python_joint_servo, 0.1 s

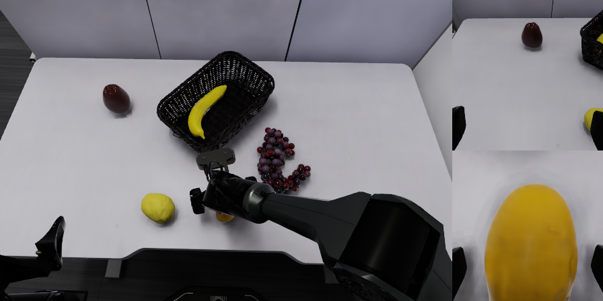R joints 60 114 -65 -23 41 59, 256 -11 28, 33 -1 -94, 23 -97 9, 98. L joints 3 -1 -29 -1 62 8, 122 297 235, 87 5 -49, 2 -100 -6, 100. Camera 24 -22 693, 47 2 -88, 4 -100 0
right.servo_j([1.044, 1.984, -1.140, -0.406, 0.710, 1.028])
right.gripper.move(0.098)
left.servo_j([0.057, -0.012, -0.515, -0.016, 1.090, 0.136])
left.gripper.move(0.100)

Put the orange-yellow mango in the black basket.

right.servo_j([1.044, 1.984, -1.140, -0.406, 0.709, 1.028])
right.gripper.move(0.057)
